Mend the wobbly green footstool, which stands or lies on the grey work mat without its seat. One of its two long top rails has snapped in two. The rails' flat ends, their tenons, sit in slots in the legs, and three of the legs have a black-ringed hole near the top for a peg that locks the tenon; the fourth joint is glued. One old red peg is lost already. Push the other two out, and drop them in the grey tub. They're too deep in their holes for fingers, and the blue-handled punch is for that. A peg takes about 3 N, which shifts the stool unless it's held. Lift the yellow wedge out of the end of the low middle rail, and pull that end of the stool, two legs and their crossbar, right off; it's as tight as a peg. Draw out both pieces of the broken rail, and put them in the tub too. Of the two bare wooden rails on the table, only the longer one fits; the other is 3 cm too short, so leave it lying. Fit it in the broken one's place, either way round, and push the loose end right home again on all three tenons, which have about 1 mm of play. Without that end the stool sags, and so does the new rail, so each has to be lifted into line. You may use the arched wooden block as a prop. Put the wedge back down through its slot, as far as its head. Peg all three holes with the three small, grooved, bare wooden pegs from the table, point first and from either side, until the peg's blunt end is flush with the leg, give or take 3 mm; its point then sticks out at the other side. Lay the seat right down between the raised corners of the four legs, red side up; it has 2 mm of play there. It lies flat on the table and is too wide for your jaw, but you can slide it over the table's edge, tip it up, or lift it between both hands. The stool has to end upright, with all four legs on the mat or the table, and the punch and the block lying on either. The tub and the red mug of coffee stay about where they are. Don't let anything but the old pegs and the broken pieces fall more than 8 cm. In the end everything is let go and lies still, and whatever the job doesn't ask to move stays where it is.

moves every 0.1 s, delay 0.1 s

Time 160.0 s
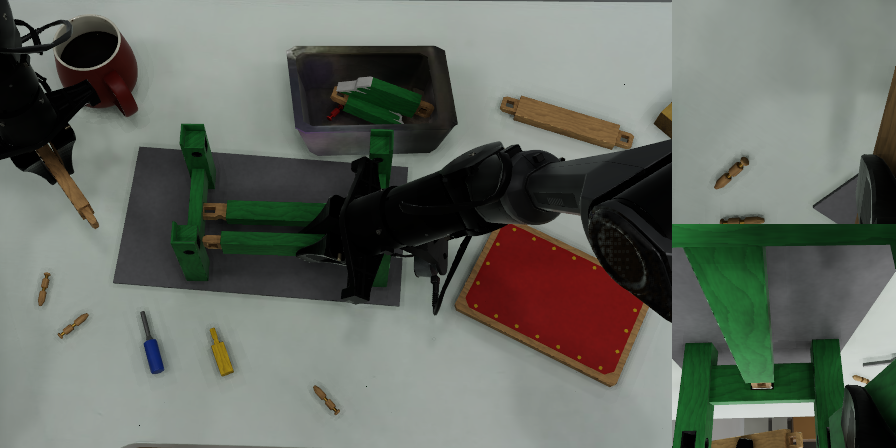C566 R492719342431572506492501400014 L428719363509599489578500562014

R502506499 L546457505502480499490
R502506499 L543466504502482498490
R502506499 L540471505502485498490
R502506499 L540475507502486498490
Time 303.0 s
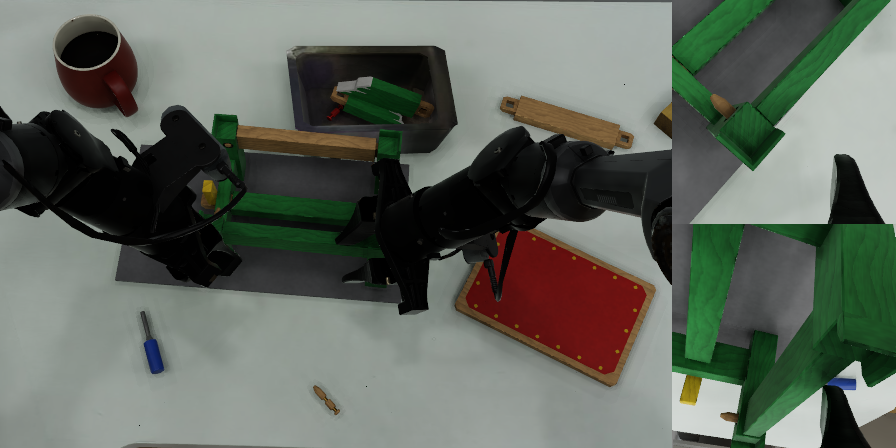C566 R503711334442582501519514403032 L474702334549587503556471422035

R491479488516477496500 L512504513509523503500
R492480489516477496500 L511505513510523503500
R492481489516477496500 L511506514510523503500
R492483489515477496500 L511507514510523503500
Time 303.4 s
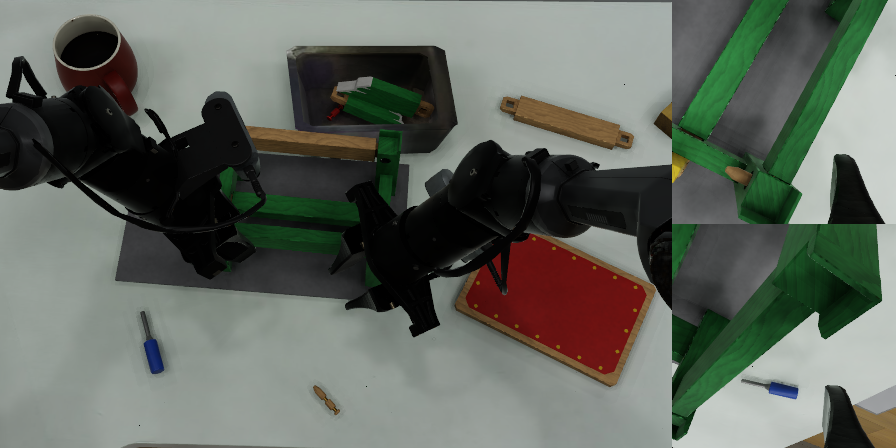C566 R502711327450586497544522413031 L478703338547588500535482408035

R492484490515477497500 L511507514509523503500
R492485490515477497500 L510507514509523503500
R492486490514476497495 L510507514509523503500
R491487491514476497495 L509508514510523503500
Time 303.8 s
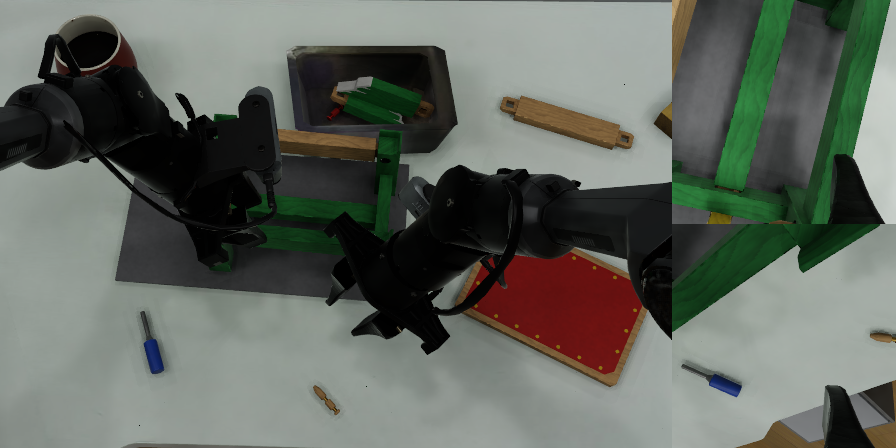C566 R503712321458591494566526430030 L482704342545589498511492401035

R491488491514476497500 L506506510507516503500
R491489492514476497500 L504505505503509502500
R491490492513476497500 L502504503
R490491493513476498500 L501503502
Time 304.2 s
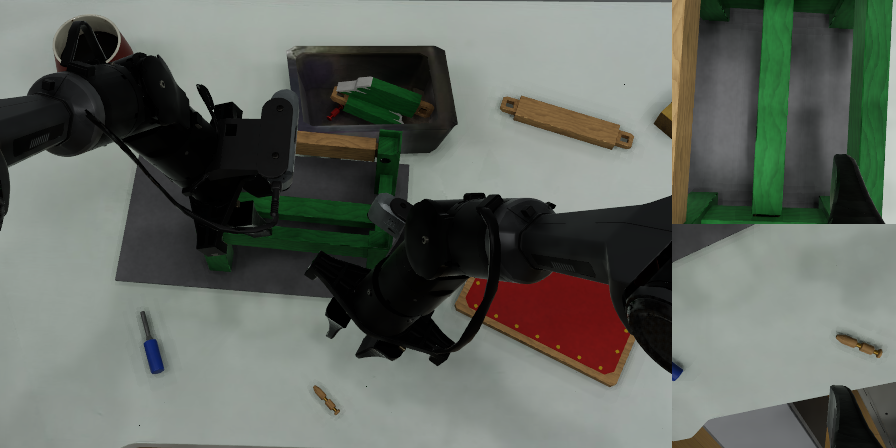C566 R503714315467594494584526452027 L483705344542591497494500400035

R490493493513476498500 L501503502
R491495493512476498500 L501503502
R491497493512476497500 L501502502
R492499493511476497500
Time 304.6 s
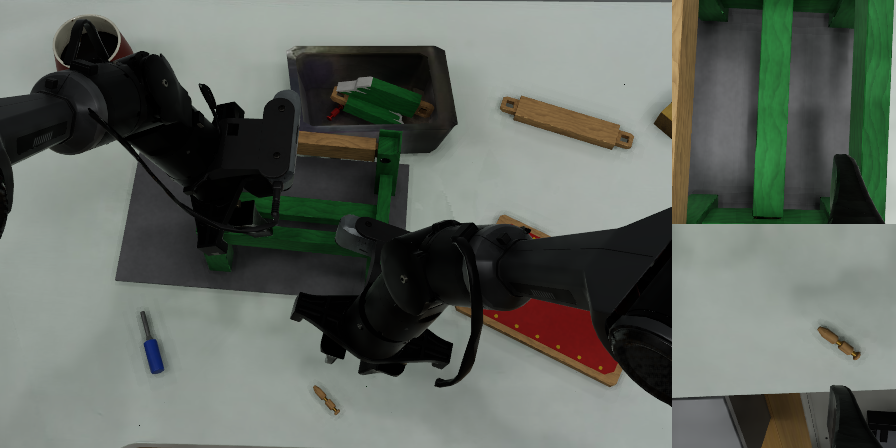C566 R503716311474596496594524478027 L484706345542591496493499400035

R492501493511475497500
R491502494510475497500
R491502495510475497500
R490503496510475497500
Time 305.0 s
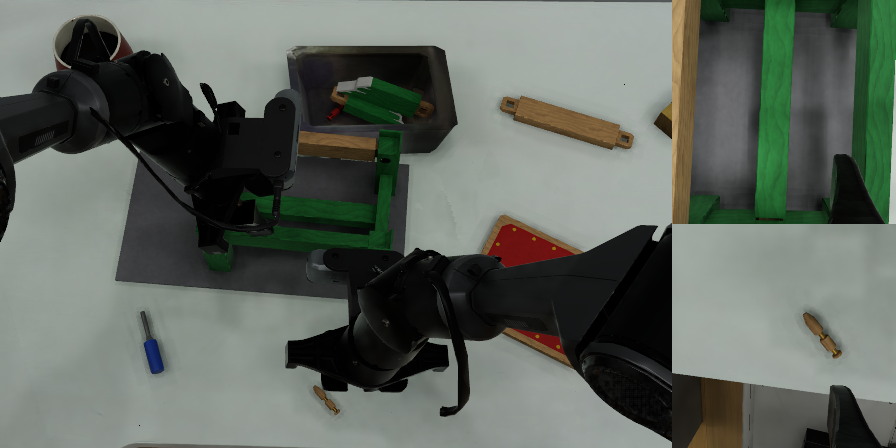C566 R503721307482598498598518505027 L484706345542591497493499400035

R489503498510475498500
R488503499510475498500
R487503500509475499500
R486503501509475499500
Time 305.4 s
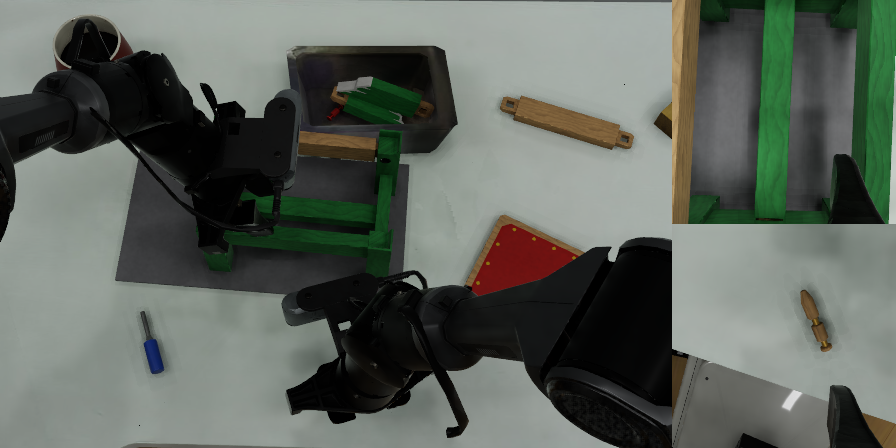C566 R505726303490600501594509533027 L484706345542591497493499400035

R485503502509476499500
R484502503508478500500
R484499505507482501500
R483497506505488503500
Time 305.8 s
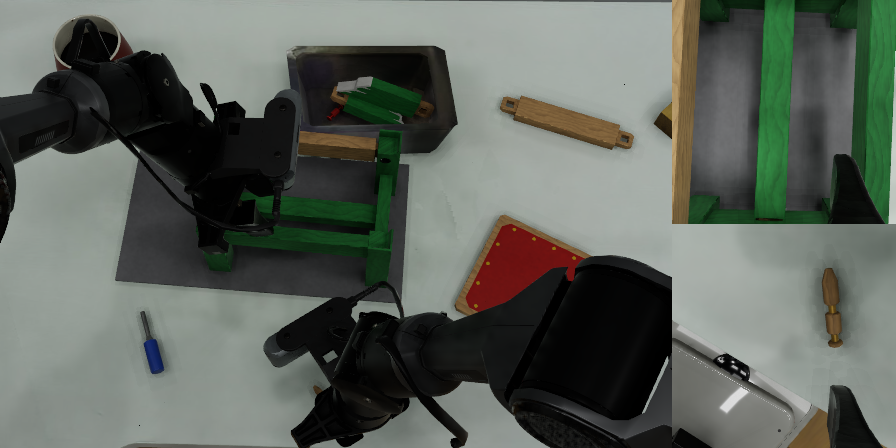C566 R505732301496600504583501555027 L484706345542591496493499400035

R483496507504492504500
R483496507504494504500
R483496507504495504500
R482496507504495504500
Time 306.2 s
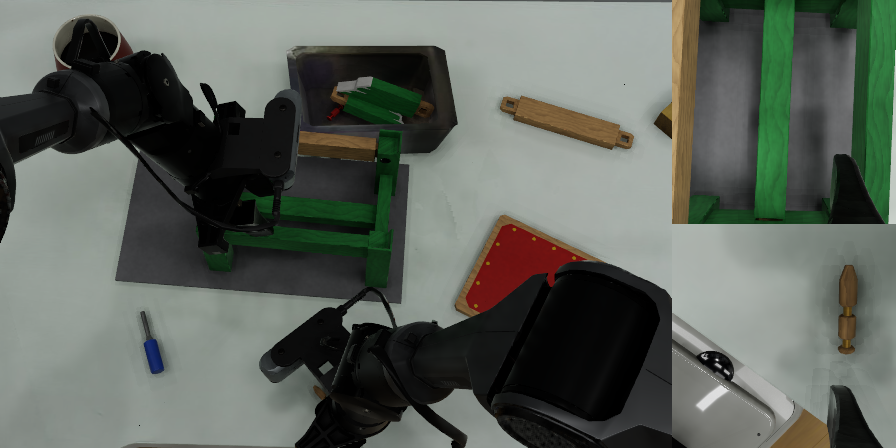C566 R506735301497600505578499563027 L484706345542591496493499400035

R482493507503496504500
R482490507503498505500
R483488507503499505500
R483487507503499505500
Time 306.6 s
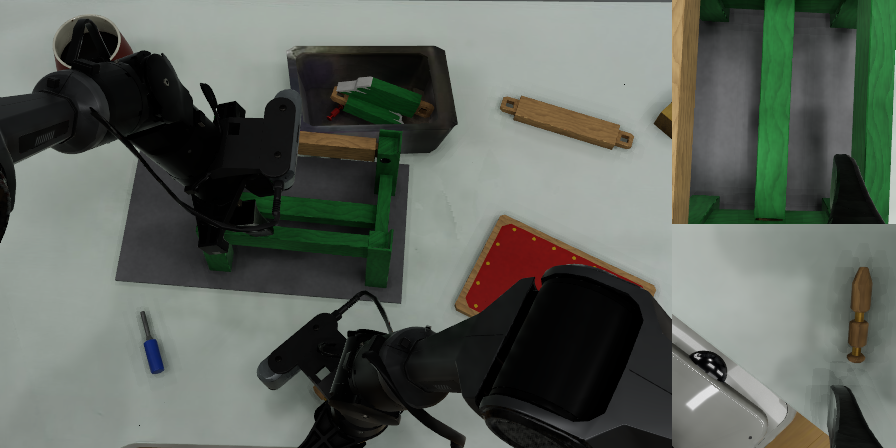C566 R505737301497600506576498565027 L484706345542591496493499400035

R484487507502499504500
R484487507502499504500
R487488506502500504500
R492491503
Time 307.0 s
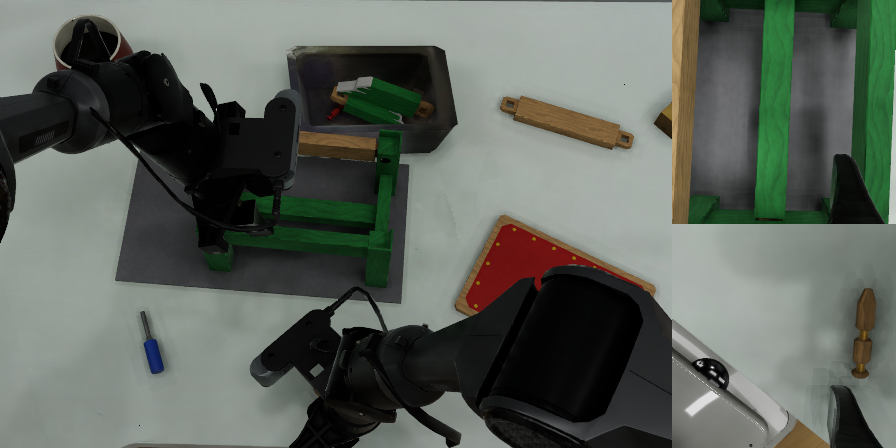C566 R503736302495600508575499566027 L484706345542591496493499400035

R496494502
R498497501
hold
hold
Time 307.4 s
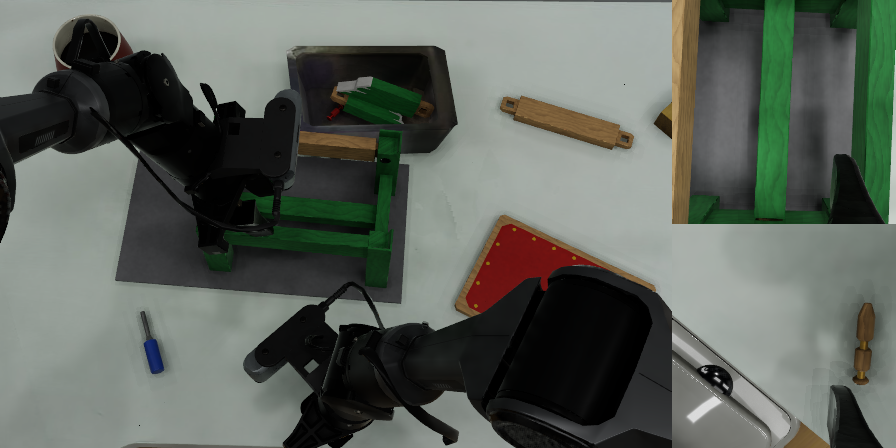C566 R501734303493599508575500566027 L484706345542591496493499400035

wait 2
L504508499
L508516498
L511522498501501500500
L512523499501501499500
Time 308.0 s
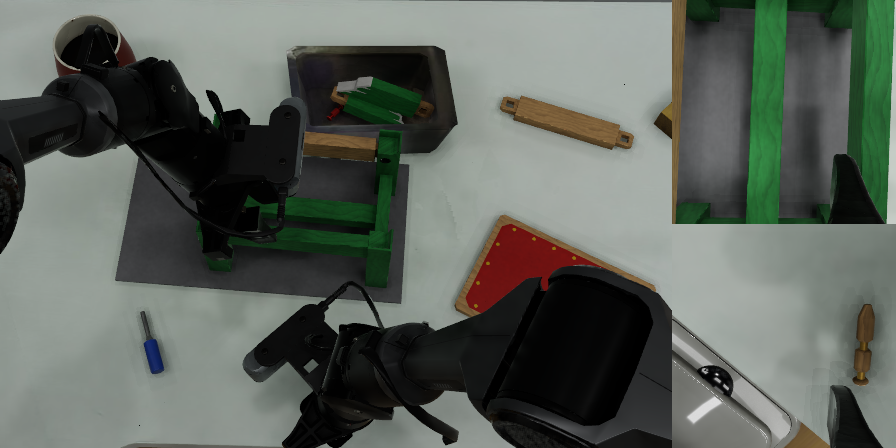C566 R501734303493599509575500566027 L485709343541591495492498400035

L509516500
L507513501
L507511502502500499500
L506511503
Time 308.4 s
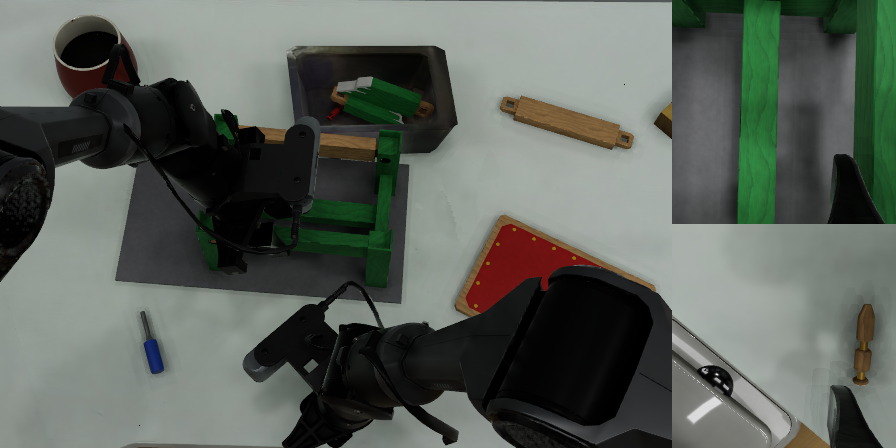C566 R501734303493599509575500566027 L488715342541591494491498400035

L506510502
L505507503501500500500
L504505503
L504505503
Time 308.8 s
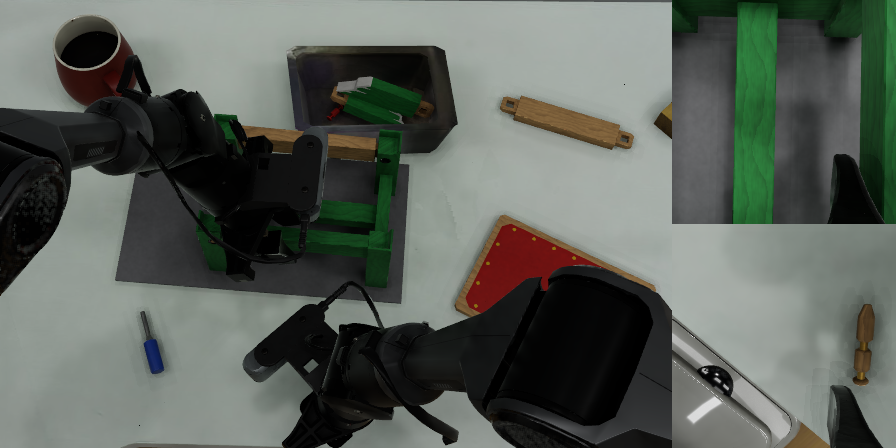C566 R501734303493599509575500566027 L489718342542591494490498400035

L503505502
L502504502
L502502503
L501501503
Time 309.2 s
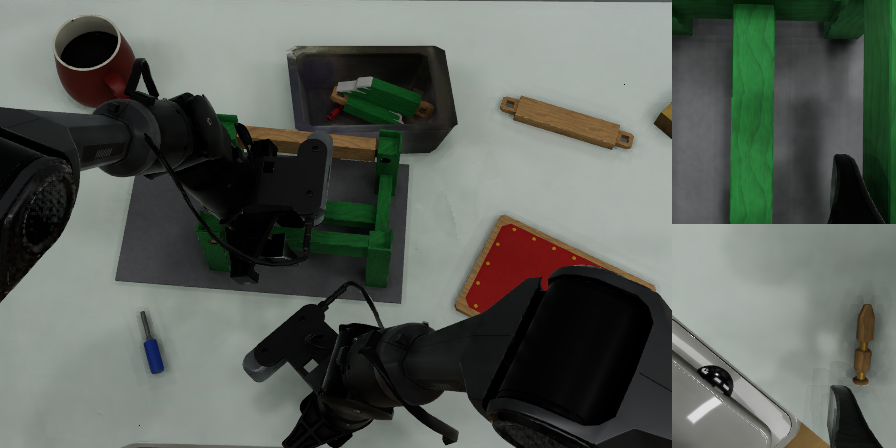C566 R501734303493599509575500566027 L490720342541591493490497401035

L501500504502500499465
L501500504502500499464
L501500503502500499479
L500500501501499499486
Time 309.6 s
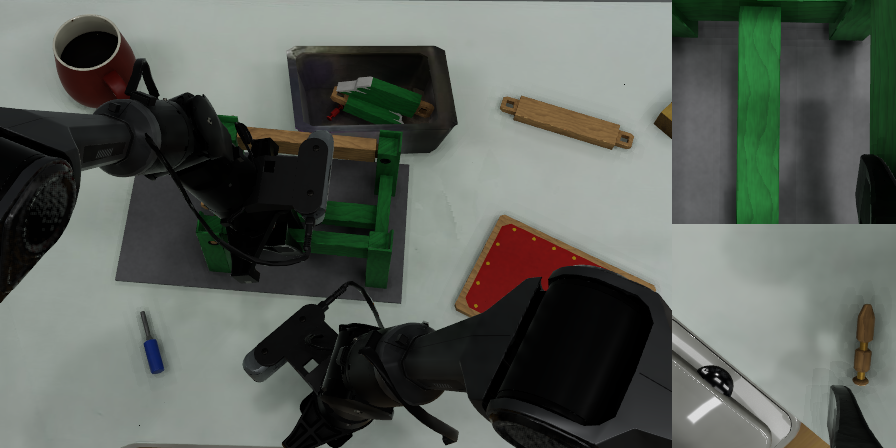C566 R501734303493599509575500566027 L490720342541591494490498401014

L500500501501499500486
L500500501500500500486
L500502500
L500503500
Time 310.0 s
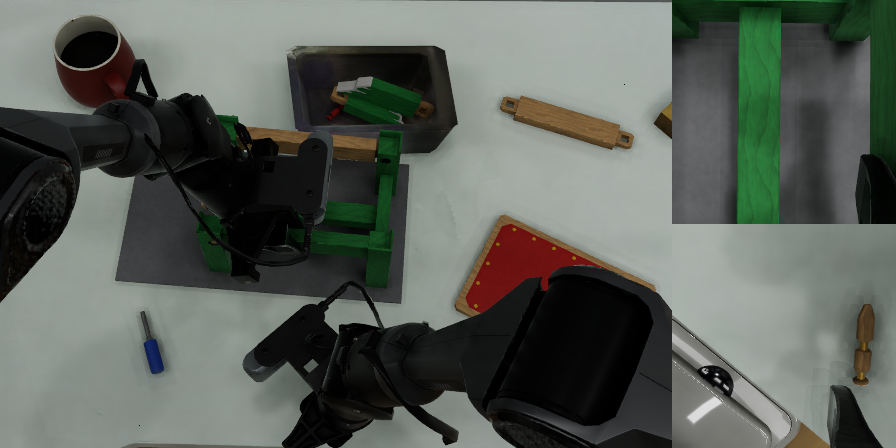C566 R501734303493599509575500566027 L490720342542591494489499401014

L500503501
L500503501
L500503501
L500503501
L500502501
L500502501
L500502500
L500502501
L500503501
L500502501
L500502501
L500502501
L500502501
R499503502 L500502501
R498506505500501500500 L500502501
R498506505 L500502501
R501509502 L500502501
R503512501 L500502501
R504514501 L500502501
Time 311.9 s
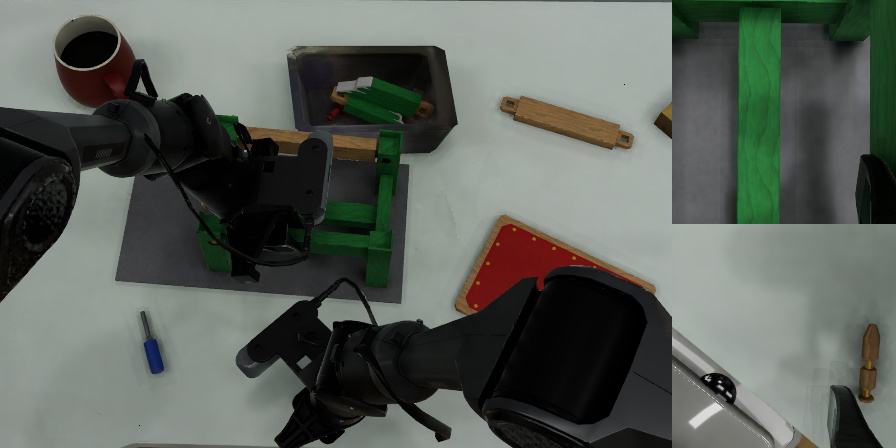C566 R499735304492599509575500566027 L490720342542591494489499401014

R503511501 L500502501
R503508501 L500502501
R502506502 L500502501
R501506502 L500502501
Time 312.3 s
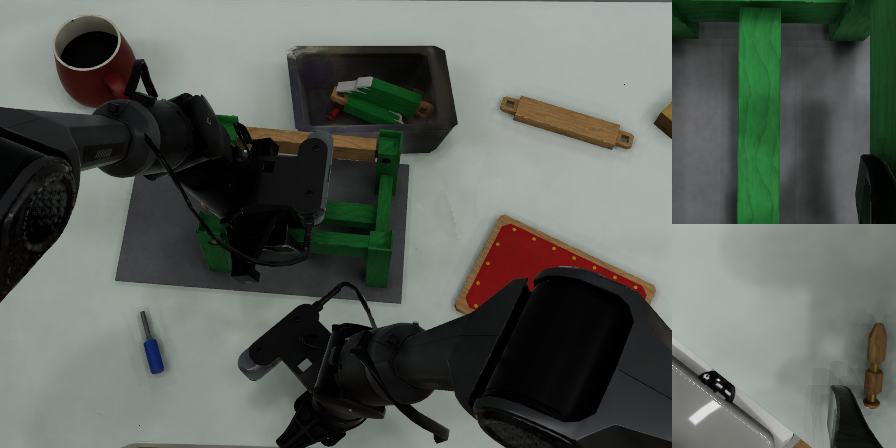C566 R500737304493599509576500566027 L490720342542591494489499401014

R501507502 L500502501
R502508502 L500502501
R502509502 L500502501
R502507502500500500474 L500502501
R501506502500500501474 L500502501
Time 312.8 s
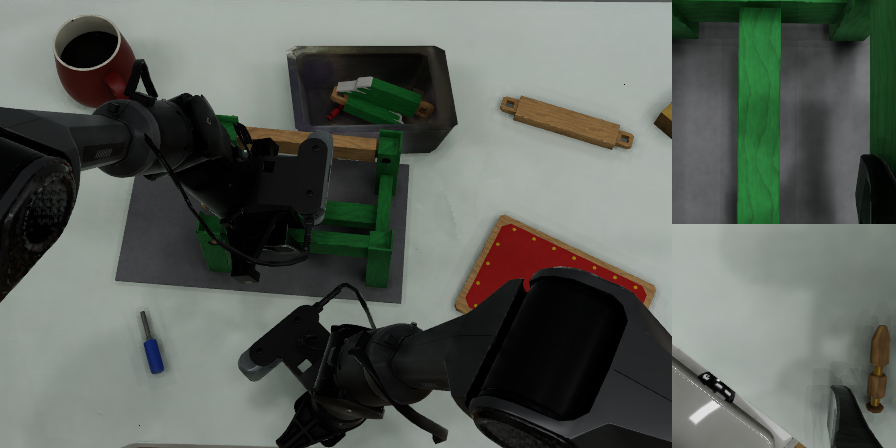C566 R500738304493599508576500565020 L490720342542591494489499401014

R501505502501500501488 L500502501
R501505502 L500502501
R502505502 L500502501
R503504501 L500502501
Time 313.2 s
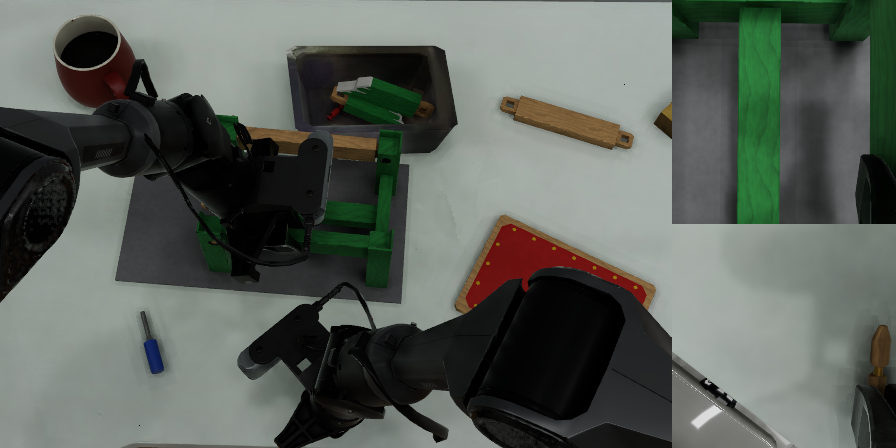C566 R499738304492599509576500565005 L490720342542591494489499401014

R503504500 L500502501
R503504500 L500502501
R503504499 L500502501
R503503499 L500502501
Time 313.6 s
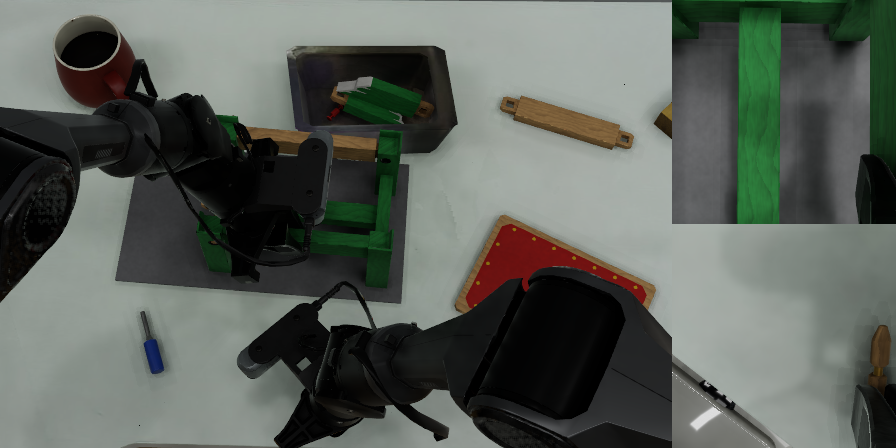C566 R499738305492599510576500565006 L490720342542591494489499401014

R503503499 L500502501
R503504499 L500502501
R503503499 L500502501
R503503499 L500502501
R503503499 L500502501
R503503499 L500502501
R503503499 L500502501
R503503499 L500502501
R503503499 L500502501
R502491499 L500502501
R501480498500500500496 L500502501
R509459496498505504496 L500502501
R515440495497510508496 L500502501
R520430496496513511496 L500502501
R521428496495515512496 L500502501
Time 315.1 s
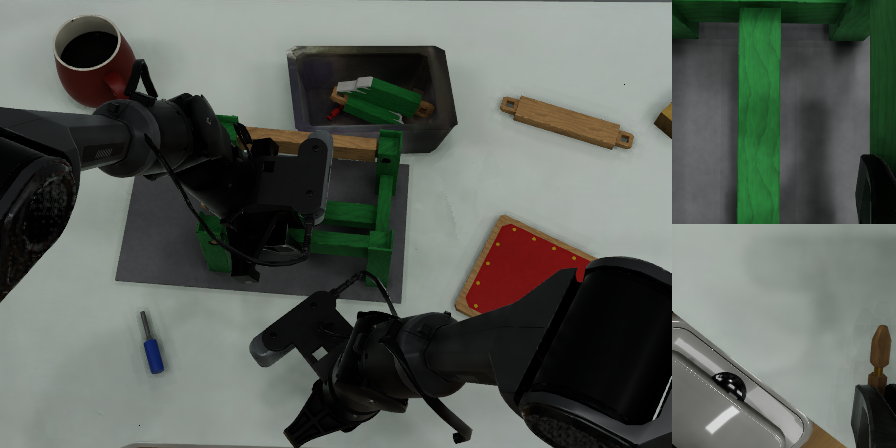C566 R502726304487599509579505561006 L490720342542591494489499401014

R522429499495515513496 L500502501
R524430500495514513496 L500502501
R525432506495514512496 L500502501
R526434511494514512496 L500502501
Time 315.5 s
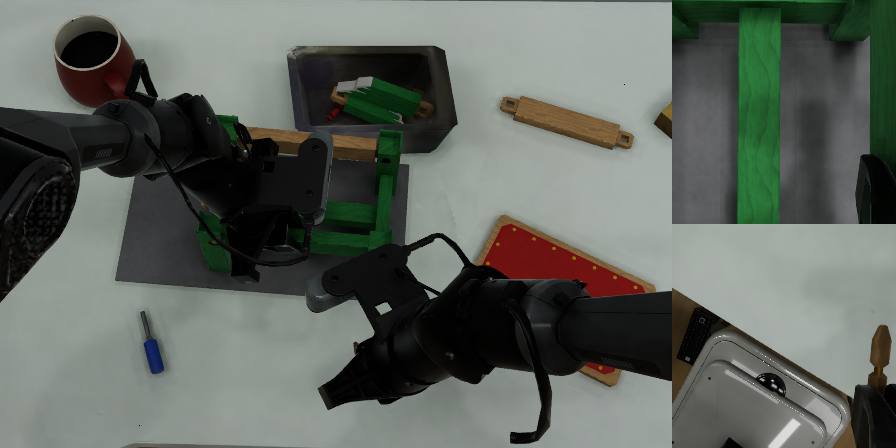C566 R510703305474596509587519545006 L490720342542591494489499401014

R525441524494514512496 L500502501
R525447533494513513496 L500502501
R517466538495511512496 L500502501
R508480540496509511496 L500502501
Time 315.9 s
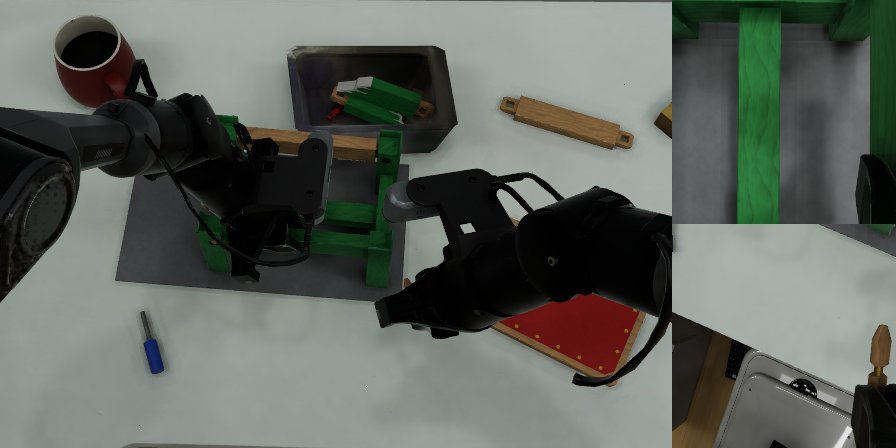C566 R519686315463593510590533528006 L490720342542591494489499401014

R502490540497507510496 L500502501
R499495527497504507496 L500502501
R495504525497504507496 L500502501
R492510526497505508496 L500502501
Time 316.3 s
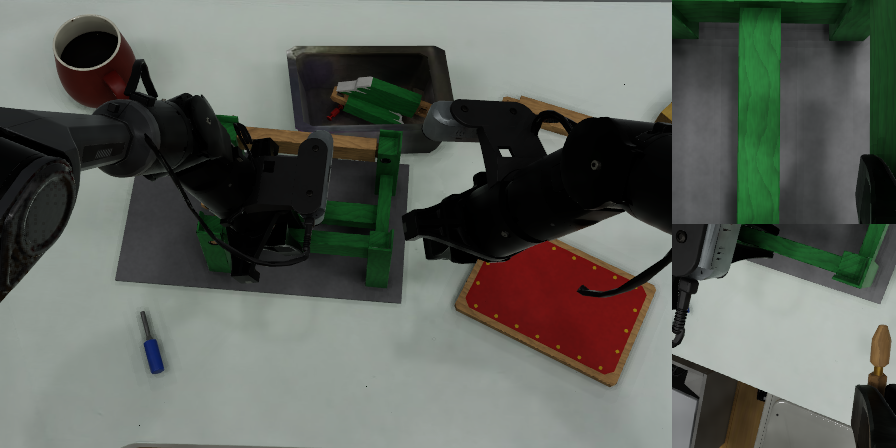C566 R521684328456589512589541519006 L490720342542591494489499401014

R491515532497507509496 L500502501
R492510525498505508496 L500502501
R490512527499506508496 L500502501
R487516528499507509496 L500502501
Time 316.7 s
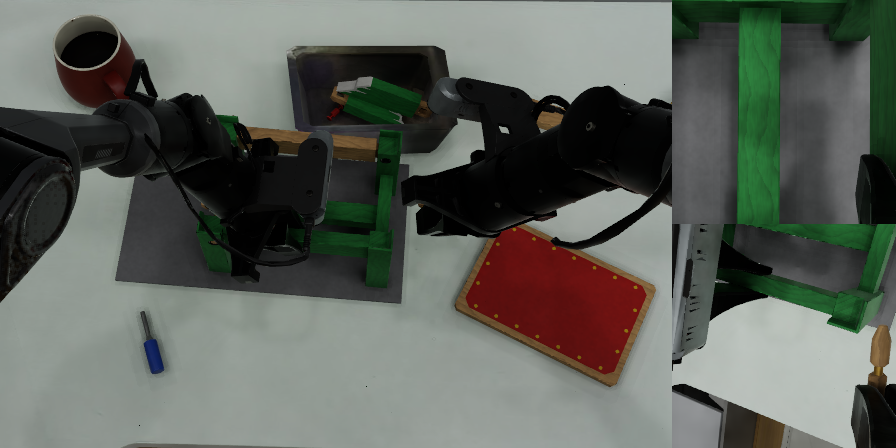C566 R520690336451587511587548510006 L490720342542591494489499401014

R485520532499508510496 L500502501
R488514525500506508496 L500502501
R487515524500506508496 L500502501
R485518524500507508496 L500502501
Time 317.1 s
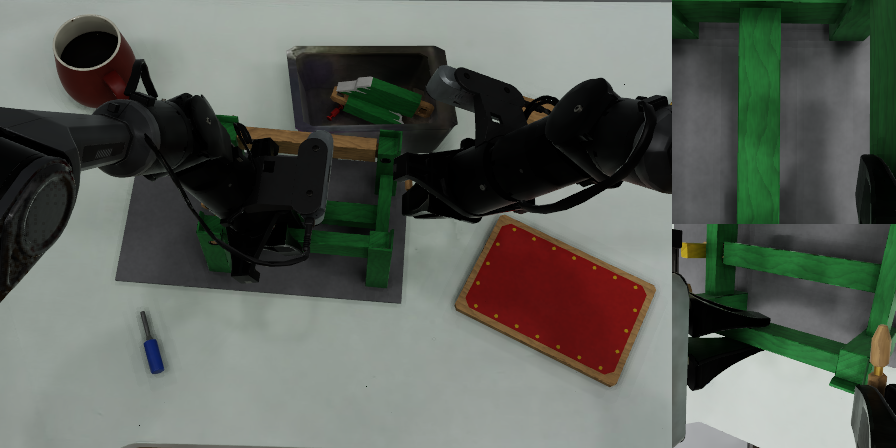C566 R518699344446583513584555501006 L490720342542591494489499401014

R483522526500508509496 L500502501
R486517521500506508496 L500502501
R488514516500504506496 L500502501
R490511513501503505496 L500502501
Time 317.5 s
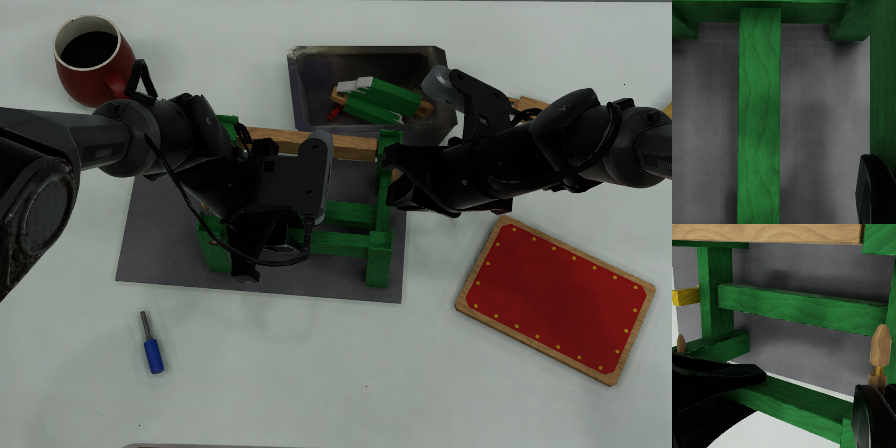C566 R515708351442580516580559493006 L490720342542591494489499401014

R490510511501502504496 L500502501
R492507509502501504496 L500502501
R493505507502501503496 L500502501
R494503505502500503496 L500502501
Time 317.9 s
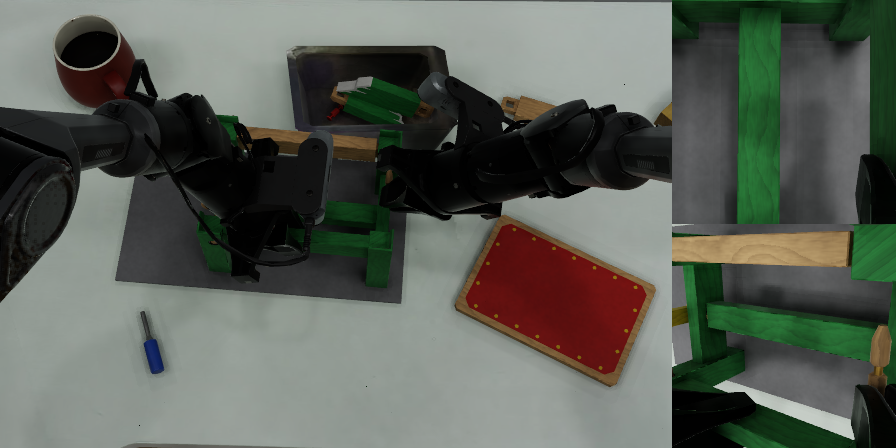C566 R513714353441579517579561491006 L490720342542591494489499401014

R494502505502500503496 L500502501
R494501504502499503496 L500502501
R494500504 L499502501
R494500504 L500502501
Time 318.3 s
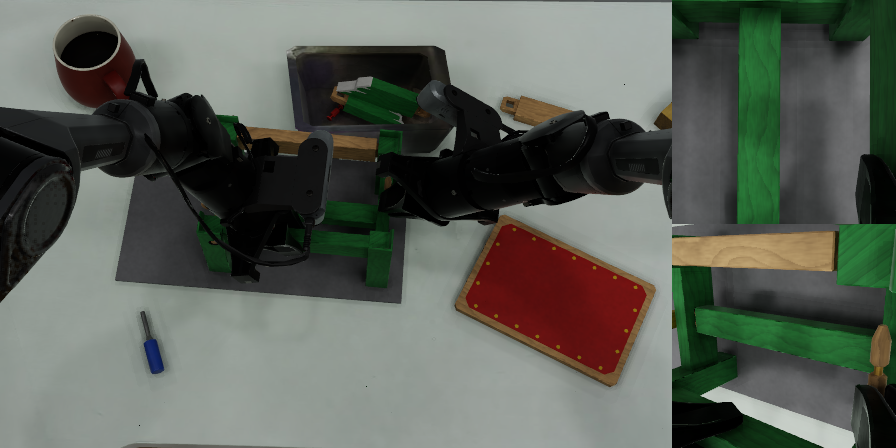C566 R513717353441578518578561491006 L490720342542591494489499401014

R494498504 L500502501
R495495504 L500502501
R495493504 L499502501
R495492505 L499502501
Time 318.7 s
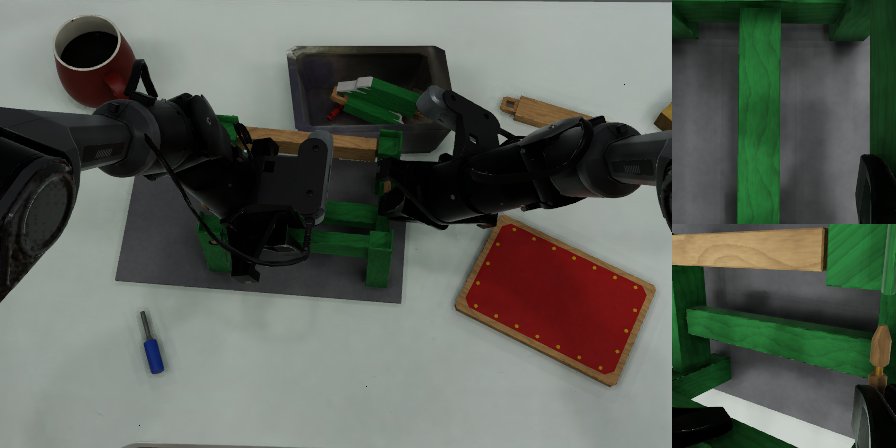C566 R513719353440578518578562491006 L490720342542591494489499401014

R494492504 L500502501
R494492504 L500502500
R495493502 L499502501
R496494501 L500502501
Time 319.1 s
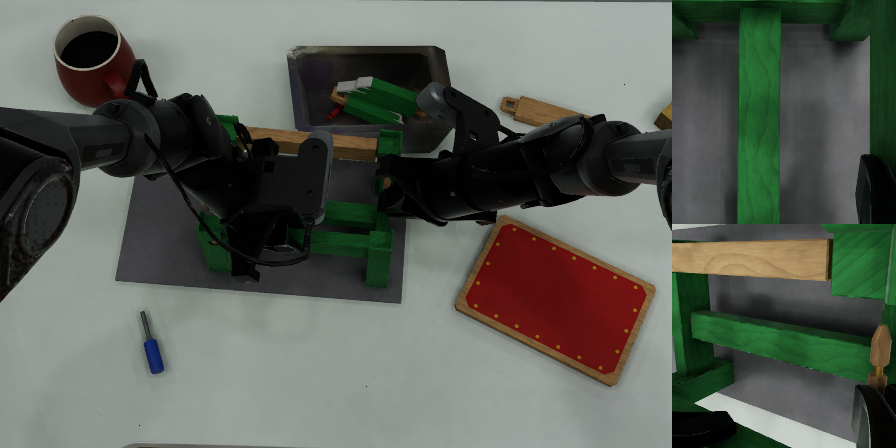C566 R513719354440578518578562491006 L490720342542591494489499401014

R496495500 L500502500
R496496500 L499502501
R497497500 L499502501
R498497500 L500502501
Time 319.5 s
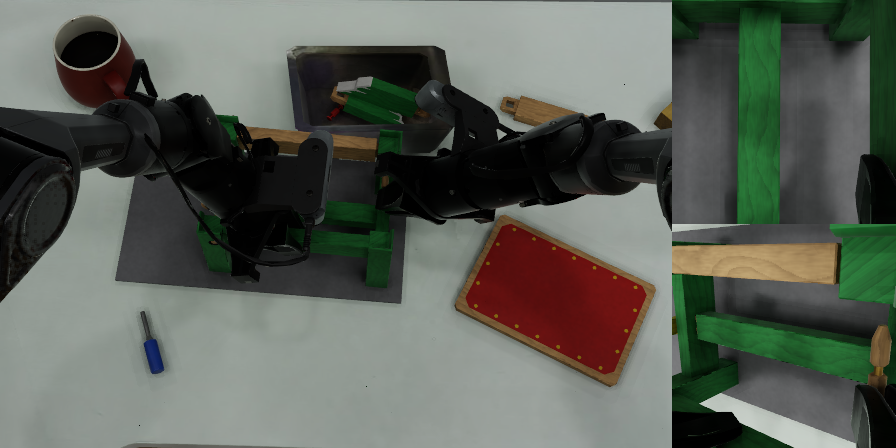C566 R513718354439577519577563492006 L490720342542591494489499401014

R499498500 L500502501
L500502501
L499502501
L499502501
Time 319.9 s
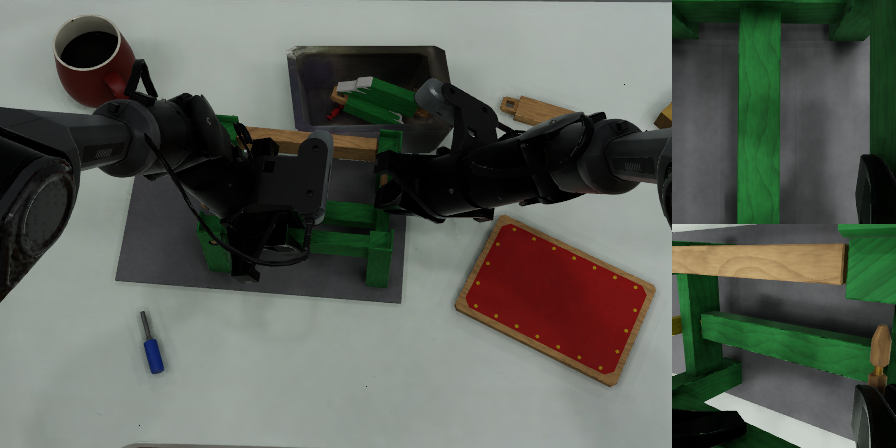C566 R512718354439577519577563492006 L490720342542591494489499401014

L499502501
R500499502 L500502501
R501498505 L500502501
R501498506499500501496 L500502501
R502498506 L499502501
R503500504 L499502501
R504503502 L500502501
